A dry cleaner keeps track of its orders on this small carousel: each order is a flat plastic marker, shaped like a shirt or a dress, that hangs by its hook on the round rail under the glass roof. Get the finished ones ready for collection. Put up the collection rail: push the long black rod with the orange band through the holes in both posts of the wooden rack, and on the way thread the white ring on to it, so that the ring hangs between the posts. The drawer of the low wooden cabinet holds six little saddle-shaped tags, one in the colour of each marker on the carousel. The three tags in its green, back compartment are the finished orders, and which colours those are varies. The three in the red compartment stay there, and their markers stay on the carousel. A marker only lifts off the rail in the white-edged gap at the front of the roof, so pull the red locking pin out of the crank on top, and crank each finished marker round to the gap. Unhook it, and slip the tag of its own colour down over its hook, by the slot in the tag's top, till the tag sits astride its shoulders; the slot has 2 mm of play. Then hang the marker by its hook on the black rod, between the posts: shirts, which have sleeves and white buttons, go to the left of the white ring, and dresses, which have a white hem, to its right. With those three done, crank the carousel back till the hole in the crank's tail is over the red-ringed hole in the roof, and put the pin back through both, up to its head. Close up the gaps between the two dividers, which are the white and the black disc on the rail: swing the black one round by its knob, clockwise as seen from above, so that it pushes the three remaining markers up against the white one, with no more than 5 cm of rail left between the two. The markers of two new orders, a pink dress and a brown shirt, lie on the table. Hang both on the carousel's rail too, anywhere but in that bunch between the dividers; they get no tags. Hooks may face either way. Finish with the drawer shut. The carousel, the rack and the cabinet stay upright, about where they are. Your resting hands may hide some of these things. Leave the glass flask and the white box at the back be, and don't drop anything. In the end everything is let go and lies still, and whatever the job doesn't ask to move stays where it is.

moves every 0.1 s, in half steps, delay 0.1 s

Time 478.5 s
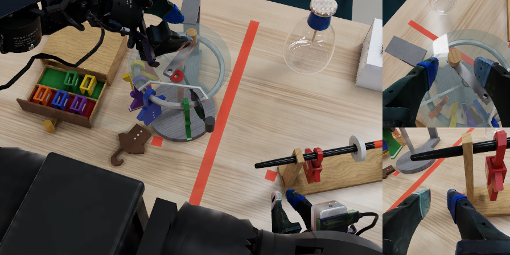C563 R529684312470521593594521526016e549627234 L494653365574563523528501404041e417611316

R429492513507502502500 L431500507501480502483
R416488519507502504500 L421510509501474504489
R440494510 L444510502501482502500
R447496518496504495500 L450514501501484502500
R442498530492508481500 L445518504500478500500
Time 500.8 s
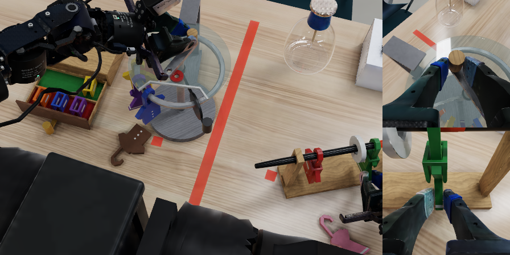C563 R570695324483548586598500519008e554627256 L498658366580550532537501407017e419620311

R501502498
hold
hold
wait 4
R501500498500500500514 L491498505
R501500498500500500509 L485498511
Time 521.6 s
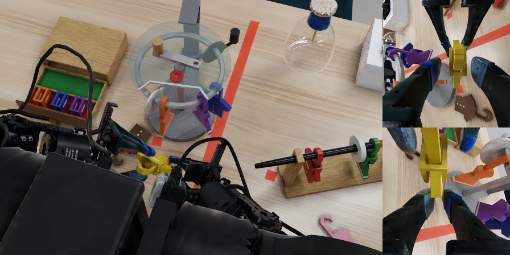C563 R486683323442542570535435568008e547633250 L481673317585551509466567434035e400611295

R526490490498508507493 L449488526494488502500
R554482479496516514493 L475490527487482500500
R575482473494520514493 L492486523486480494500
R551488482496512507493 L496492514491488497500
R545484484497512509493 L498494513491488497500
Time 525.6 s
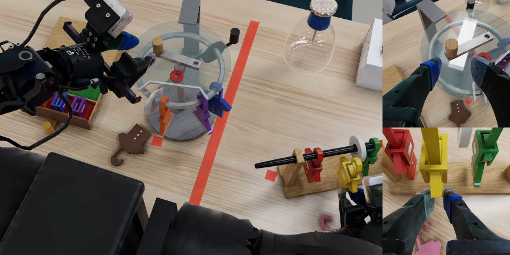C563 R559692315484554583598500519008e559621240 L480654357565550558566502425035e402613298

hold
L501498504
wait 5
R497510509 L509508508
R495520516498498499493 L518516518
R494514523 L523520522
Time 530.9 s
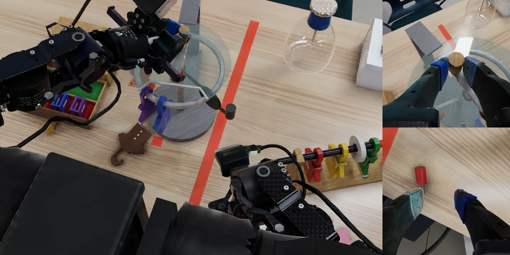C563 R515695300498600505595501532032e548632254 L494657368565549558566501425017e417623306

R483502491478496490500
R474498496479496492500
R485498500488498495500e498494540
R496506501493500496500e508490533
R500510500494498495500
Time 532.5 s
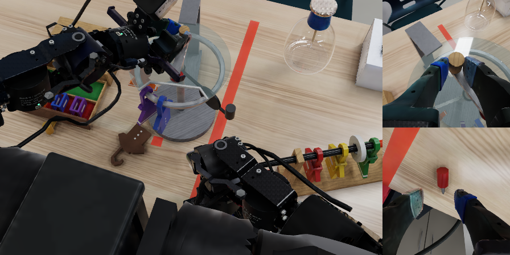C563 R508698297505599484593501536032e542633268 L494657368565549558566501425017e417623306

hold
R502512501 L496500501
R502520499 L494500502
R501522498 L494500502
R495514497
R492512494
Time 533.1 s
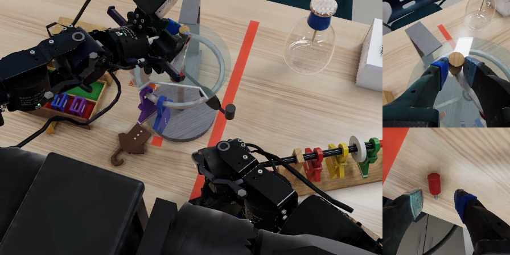C563 R510701299507599485594499535032e542633268 L494657368565549558566501425017e417623306

R492514494
R492516494
R494516494
R493514496
R493510496498500501468
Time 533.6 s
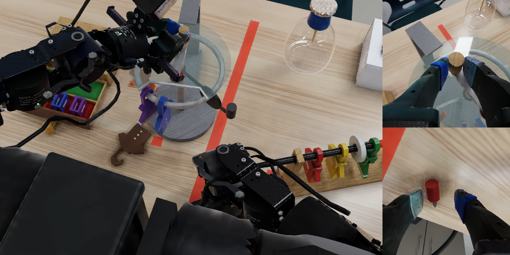C563 R511704299507599485594499535032e541633268 L494657368565549558566501425017e416622306

R492504494498500501468
R492502494499500502481
R492502494499500502486
R492502494499500502486
R492502494499500502486
R493500496
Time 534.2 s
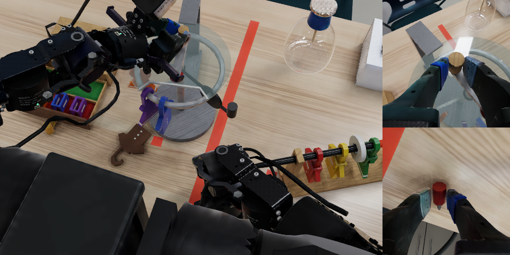C563 R511705299507599485594499535015e541634268 L494657368566548558566501425017e416622306

R493500496
R493502496
R495500497
R497500497
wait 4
R497472505505498503490 L500500500500502500525
R493442512511498503490 L500500500500502500525
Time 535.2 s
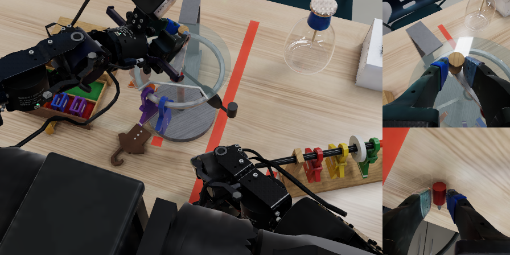C563 R509704298505599485594500535015e541634268 L494657368565549558566501425018e416622306

R501430523515498502490 L502498499500502500521
R502438539528496504490 L511490496501504498505
R500442554540494507490 L511490496
R498446555540494507490 L488478481
R496450549535496506490 L466464464
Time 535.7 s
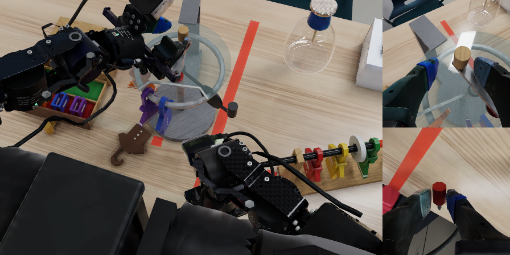C563 R505691303499600502592500539015e546632266 L493658367565550558566501425041e415622306

R500460542528498504490 L456468465
R502464539528498504490 L441496472499494504494
R503464537528498504490 L431512473495490504494
R501462537528498504490 L422522472493488504500
R504474528520500502490 L446516481495492504500
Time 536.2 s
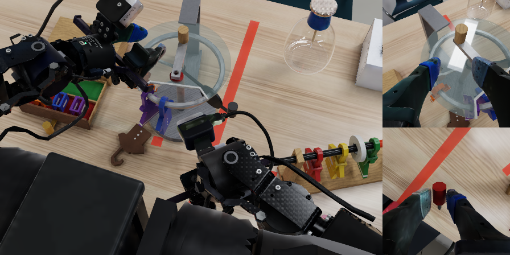C563 R502682311491596525591497541015e549630263 L481654360563550559569499427036e405615300

R504474528520500502490e502500487 L448520480495492504500
R504468532524498503490e503500482 L441518478495490504500
R499462538528496504490 L427524472494488506500
R504474526519498500490 L448518480495492506500
R504474526520498502490 L450526480493492504500
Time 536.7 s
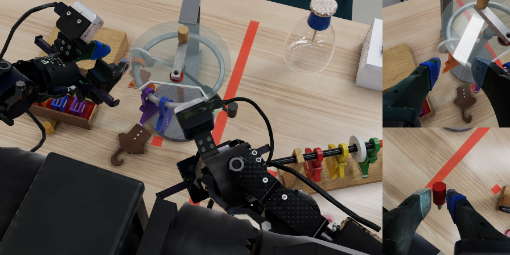C563 R500676317486590541590495542015e550630260 L467659356556554562575498434036e398608294

R504468532526498503490 L445530479495488504500
R503462539528498504490 L431540473494484506500
R504472526520500502490 L454530479493490504500
R504474528520500502490e498502488 L456538480494490506500
R502470533525500505490e496504487 L452546481495484506500
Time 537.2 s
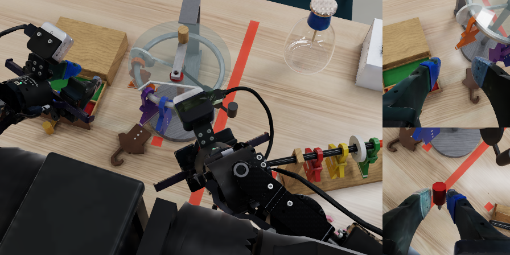C563 R498670322480582554590493543015e551630259 L456664351550557565581497441036e395602292

R500464540527500506490 L440560474492480507500
R500474527518500503490 L463542480493488504500
R501474529520500502490 L465542481495488504500
R498470536525500507490 L459546483497484503500
R498466542528502508490 L446562475493480504500
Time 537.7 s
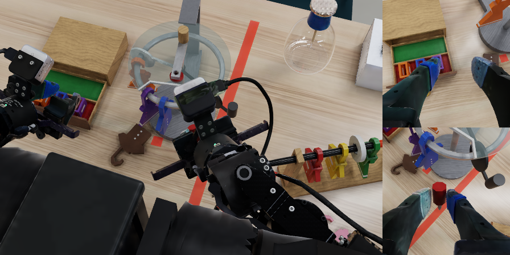C563 R496664328474569567590492542015e550631257 L445674348539561569588499452036e395603290

R504478528516502504490 L468542478494488502500
R501478529516502505490 L469542480495488504500
R497470539524502509490 L459546483495484504500
R494468542526502511490 L449560476493480504500
R498480528516502505490 L471540482495488504500e508526477
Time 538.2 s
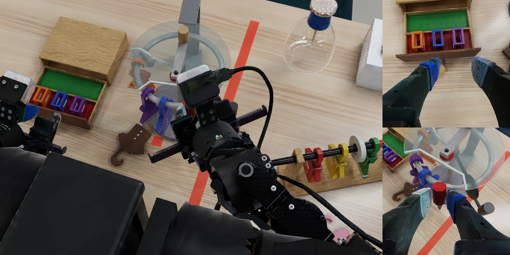C563 R494658336469554578591493540015e549631256 L434685345527564572593501464036e396608287

R497476537521502508490 L483540491496492501500e512532478
R494468548527502515490 L485542500498492501500
R497474539522502510490 L487536500498492501500
R499480532517504507490 L503514503
R495478533519502509490 L505502503
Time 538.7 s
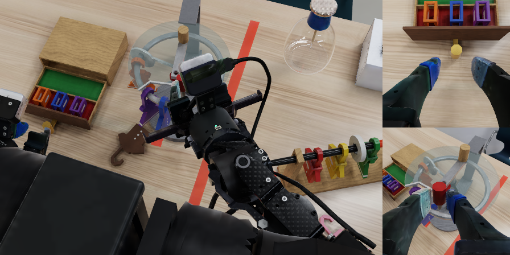C563 R492653343466537586592497538015e546633257 L429694343520567572596502472036e398614283

R495476533519502509490 L503500503
R500482527514502504490
R501484523511502503490 L504500501
R502490520511502503490 L504500501
R502496520511502503490
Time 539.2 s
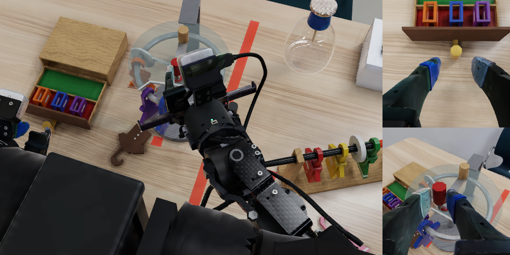C563 R490650348464525590593500537015e543635258 L429694343520567572596501472036e398614283

R502500520511502503490
R502500520511500501490
R503498518509500501490
R506496513
R505492509
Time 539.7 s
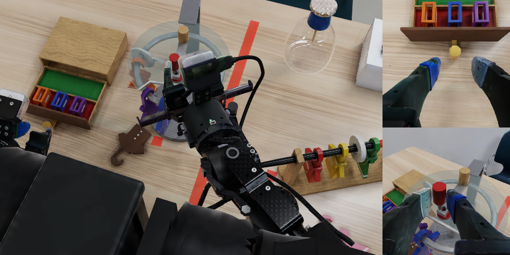C563 R489651351464518591593502537015e540636259 L429694343520567572596501472036e399614283

R505490509
R505490509
R504490507
R504492505
R504494505
R503496503
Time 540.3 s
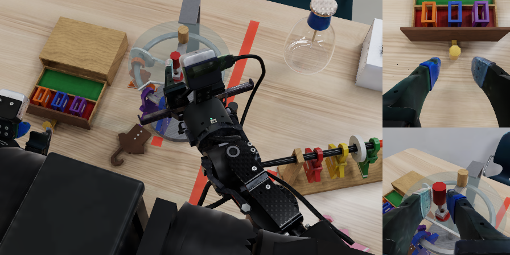C563 R489651352464517592593502536015e540636259 L429694343520567572596501472036e399615283

hold
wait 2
R502504499501500498490 L503512510
R502506499501500496490 L506526519
R500510500 L509532522
R500512500 L508528520
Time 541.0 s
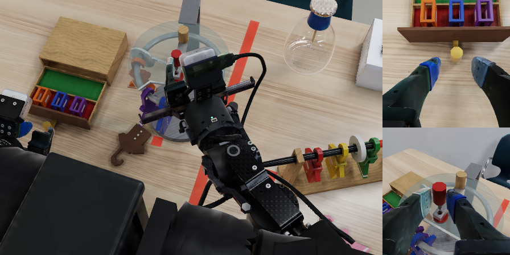C563 R490651352464517592593500536015e540636260 L429697345520567572596501471036e400617284

R499512498 L508522519
R495506497 L505512511
R493508498 L504504505500498500464
R493514496 L502500501500498500464
R493518496 L500500500500500500477
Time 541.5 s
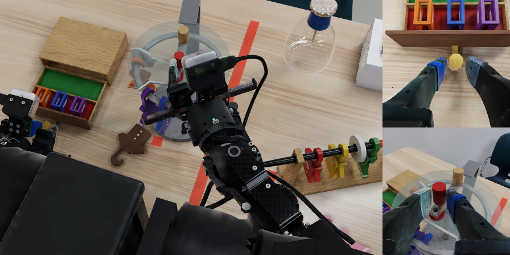C563 R491652353465517592593499536015e540636260 L431701348520566572596501472019e404621285

R494522495 L502500499500500500486
R494524495 L500500500500500500485
R496528493 L500500500500500500485
R496528493493500498490
R498528492491500499490
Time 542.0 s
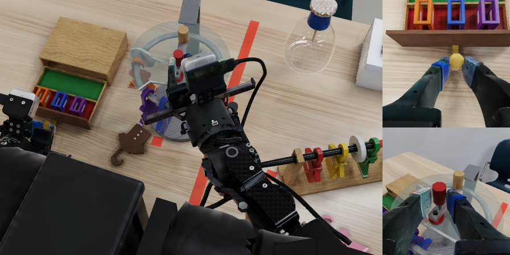C563 R490652353465512593593498536015e539636260 L431701348520566572596501472015e404621285

R497528490491500499490
R499528490491500499490
R497528490489500499490
R497528490489500499490
R497526490491500499490
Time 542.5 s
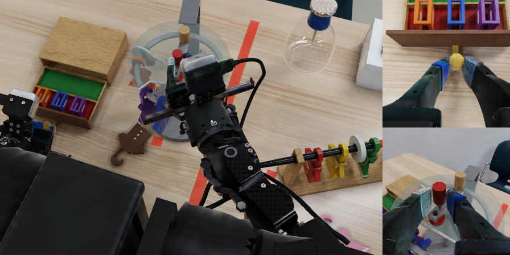C563 R490652354465511593593498536015e538636260 L431701348520566572596501472015e404621285

R499524490491500499490
R500524492491498499490
R500524492491498499490
R500524492491498497490
R500524492491500497490
R500524492491500497490
R500524492491498497490
R500524492491498499490
R501524491491498499490
R501524491491498499490
R500510492491498499490 L508500525
R500498492491498497490 L515500548
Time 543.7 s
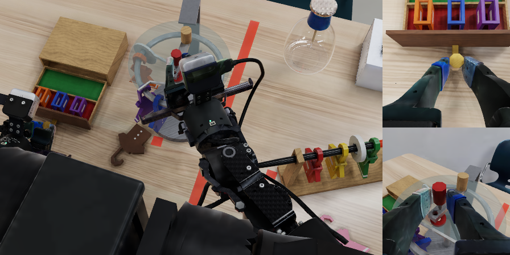C563 R490652354465512593593499536014e538636260 L431701348520566572596501472015e404622285

R502486493493500498490 L517498564
R503474497 L518498566
R505466503506500500490 L517498562
R501470504509500501490 L514498554
R500474506509500501490 L512498545
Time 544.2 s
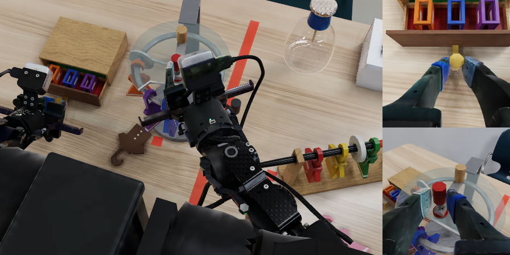C563 R490653352465520592593499536014e540636260 L434701361520566572596501472015e409625291

R500476506509500501490 L509500537
R500476506507500502490 L509500529
R500476506507500502490 L507500523
R502480506507500502490 L506500519
R501488504 L505500515
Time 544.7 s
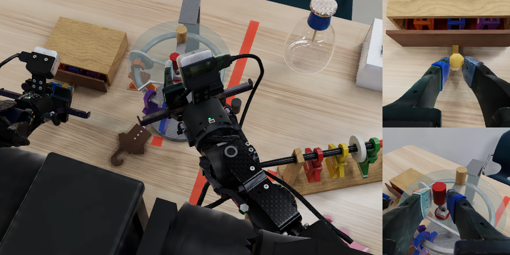C563 R489652351464519591593500536014e540636260 L437701368520566572596501472015e413627296

R503490503 L505500515
R503494503 L505500515
R502496501 L505500515
L503500510
L501500504
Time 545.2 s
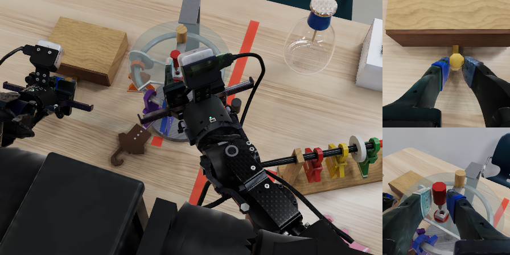C563 R489651352465518592593499536014e540636260 L437701372520566572596501472015e416628298

hold
hold
R500504500
R502508501
R502506499
R502504499
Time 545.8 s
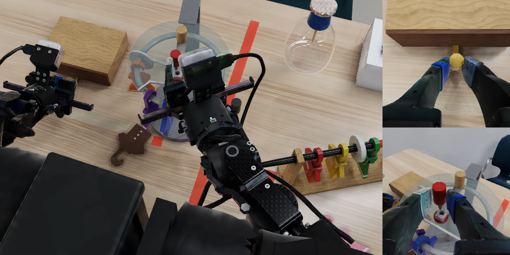C563 R490651352464517592593499536014e540636260 L437701372520566572596501472015e416628298

hold
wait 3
R501508498
R501512498
R501510498
R499506496
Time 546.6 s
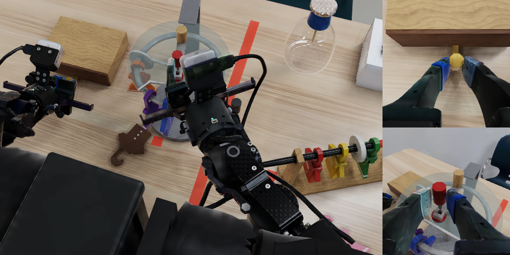C563 R490652352465516592593499536014e540636260 L437701372520566572596501472015e416628298

R497502497
R497502497
R499504498
R499504498
hold
R498506499
R497508497
R497510497
R495510497
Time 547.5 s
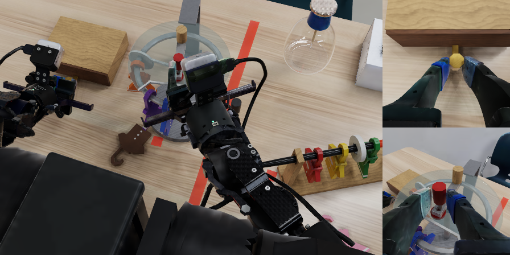C563 R490653352465517592593499536014e540636259 L437701372520566572596501472015e416628298

R496510499
R496508499
R496504499
R496502499
R496502499
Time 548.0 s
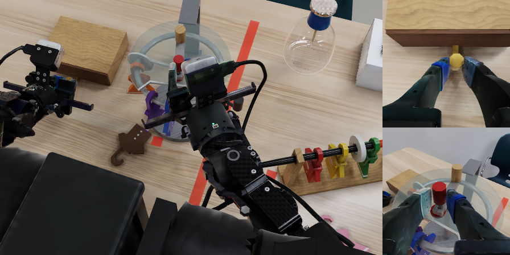C563 R490654352465516592593499536014e540636259 L438701372520566572596501472015e416628298

hold
hold
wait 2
R496502501
R494504502
R494502500
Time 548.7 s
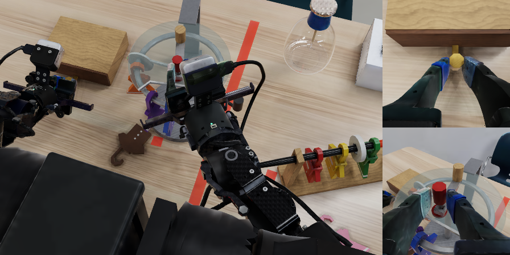C563 R490654352465517592593499536014e539636259 L438701372520566572596501472015e416628298

R496500499
R498498499
R498498499
R496498499
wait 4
R498504501
R498510501
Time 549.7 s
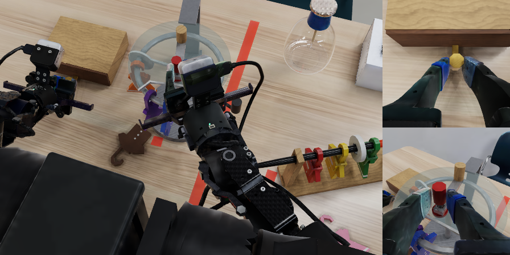C563 R490655352465517592594499535014e539636260 L438701372520566572596501472015e416628298

R498516499
R499516498
R500510500
R500506500
hold
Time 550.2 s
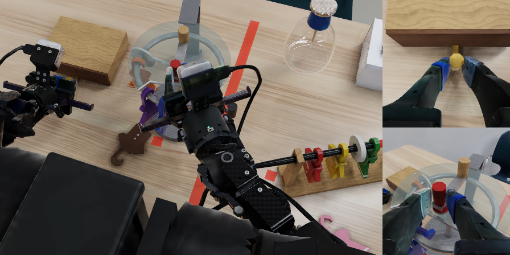C563 R489657352465517592593499536014e538637260 L438701372520566572596501472015e416628298

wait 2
R500500500500500500523 L501500502500500500519
R500500500500500500523 L502500501500500500519
R502500499500500500518 L502500499500500500516
R504500501
R504500501 L496500499
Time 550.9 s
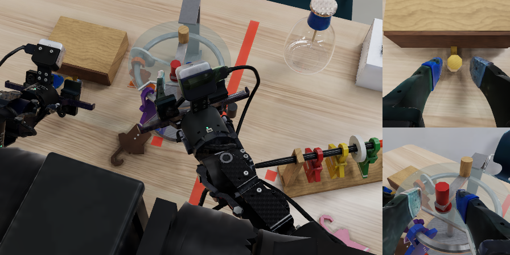C563 R489657352464517592593499536036e538636259 L438701372520566572596501472032e416627298

R504500501
R504500501
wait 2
R513494475498498501500 L504472493
R526490448498496499500 L508442485502502499500
R536488433495496497500 L509426483
R536502441490490495508 L515434473504506501500
R539514448486484494508 L527442467504508501500
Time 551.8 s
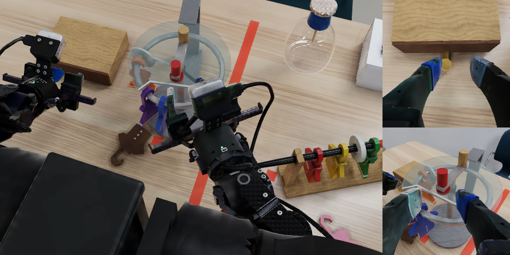C563 R493656342461519590592499540037e545634252 L441691370521565573596501471033e409623295

R544522453485482492505 L538448459504510501500
R529514470490488495500 L522468475
R527514471490488495500 L522468475502506499500
R532516461488484495500 L527456471504504501500
R548524452485482492500 L541442464506508500500
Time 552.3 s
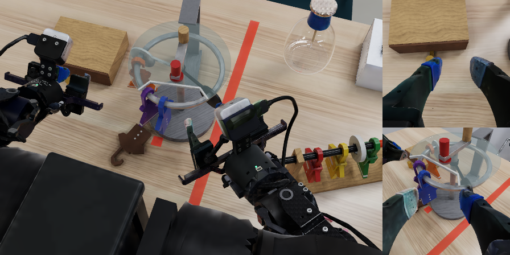C563 R500660332450530581585500552044e555626247 L448681363524563574594503467033e403617293

R531516472490490495500 L526466477504506501500
R527514473492490494500 L525466478504508501500
R530516462488484495500 L529458470504506501500
R546524452485482492500 L545444461506510498500
R531514472492490494500 L528468475502506499500e494498487
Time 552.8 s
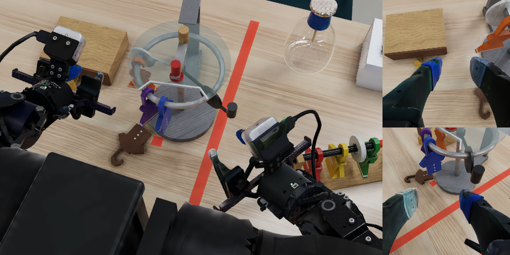C563 R508665322441541570577502563044e562618243 L456669356528559575592505462033e400614291

R536518474489492493500 L528468475502506501500e498504486
R541526464485488492500e511478488 L531460472504504501500
R559534459481488487500e513472488 L553450461505510496500
R539520476489494491500 L533466477503506497500
R540524479488498489500 L541476477501506498500
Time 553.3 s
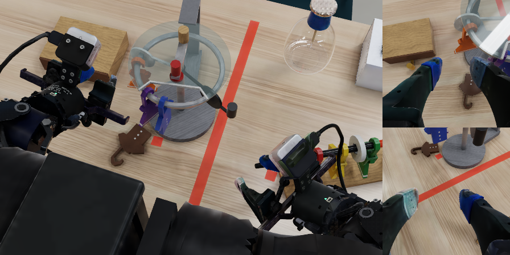C563 R517670314438552559571506570044e565612241 L463660349531558576590507457033e400614290

R549532477485498486500 L552472478504504499500e525544486
R565540474480498481500 L574464469505508494500e540566473
R566538482481502479500 L578476474501504491500
R562534491483506478500 L582496473497502490500
R558534493483508480500 L585500478498502492500
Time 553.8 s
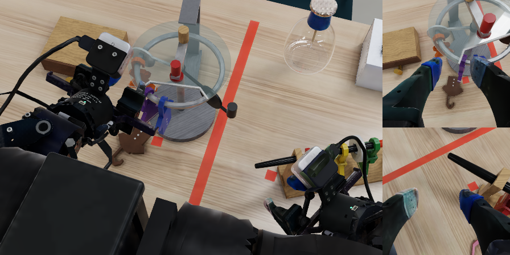C563 R529678308445566550571506570044e567609241 L476655343534556575588509454033e407624287

R539522497490506488500 L555496489500502494500
R539522497490506488500 L556500491498502492500
R545528497486506483500 L562506491e567544479
R555534496485508479500 L581508486496500495500e586550474
R532520501492506488500 L555504489496498493500
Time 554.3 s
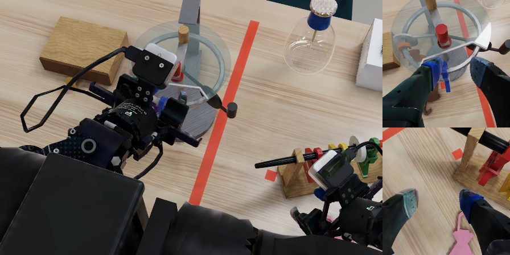C563 R540686306458579545576504565044e567609242 L491656340536556575588507453033e420635285

R529520499491506490500 L551506489496500493500
R535522500490506488500 L552506492e557520474
R539524498490506486500 L557506489e565520466
R529520499490504488500 L547504490496498495500
R521514500493504492500 L534508489494500495500
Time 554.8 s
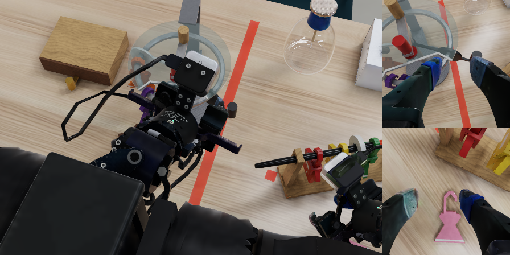C563 R549691305468586540580502560044e566610243 L503657338538556574588503453033e434640280

R515514502496502495500 L526508496e535506470
R513518502 L519510500e532504467
R507518502497500497500 L513512500
R505514503e502502514 L512512498
R506512505499502496500e502500514 L511510501
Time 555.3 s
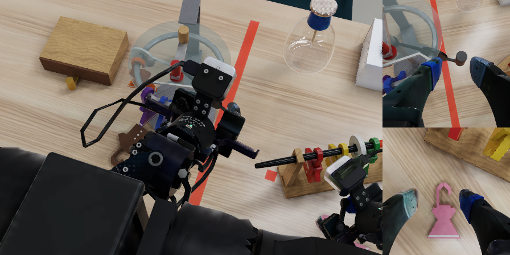C563 R552695304472589537581501559044e566613245 L509660337539557572588501452033e441641275

R510512505 L511510503
R508510506 L511508503e517500488
R503506503 L509504501e514500490
R501500504
R499498504
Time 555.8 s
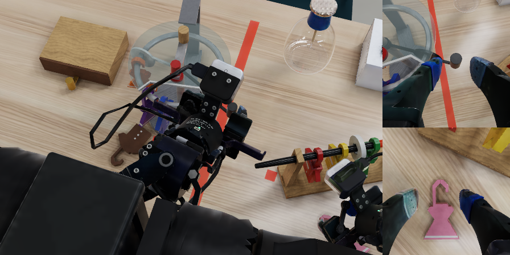C563 R553698304474590536581500558044e566613246 L511662337539557573588501452033e444642274

R499498504
R499498504
R499498504
R501500504
hold
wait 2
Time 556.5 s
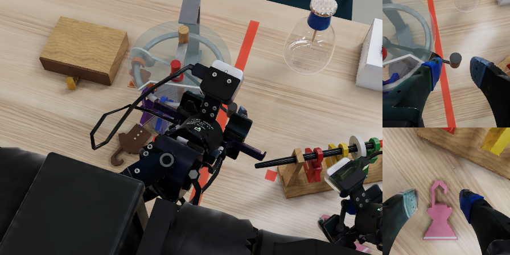C563 R553698305474589537581500558044e565613247 L511662337539557573588501452033e444642274

hold
R500510500 L504510505
R499520498 L507518508
R499522496498500499500 L507520508
R499512498 L506510505
R502510499 L506506505
R502512499 L506508505
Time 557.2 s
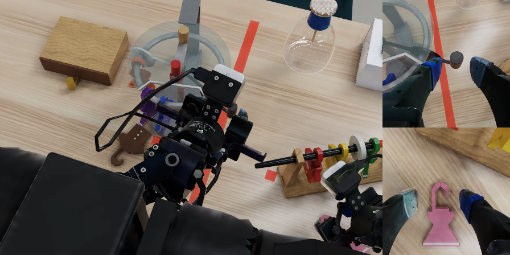C563 R553701305474590536581500558044e564615248 L512666338538557573588502453033e445642274

R501516498 L504512507
R500514500 L504512507
R501514498500498500500 L504512507
R502508499500498500460 L503506503499500498467
R500502500500500500460 L502500501499500498467
